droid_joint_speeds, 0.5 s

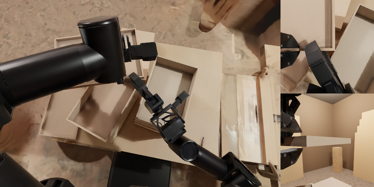R joints -30 -29 59 -126 -118 -23 -20, 464 124 460, 67 74 1, 1 0 -100, 34. L joints 32 155 48 -100 83 63 -48, 446 170 467, 0 0 -100, -95 -32 0, 6. Camera 215 49 1096, 28 5 -96, 18 -98 0

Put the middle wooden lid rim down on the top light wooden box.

[-0.01, -0.01, 0.00, 0.00, -0.01, 0.00, -0.01, 1.00, 0.00, 0.00, 0.00, 0.00, 0.00, 0.00, 0.00, 1.00]
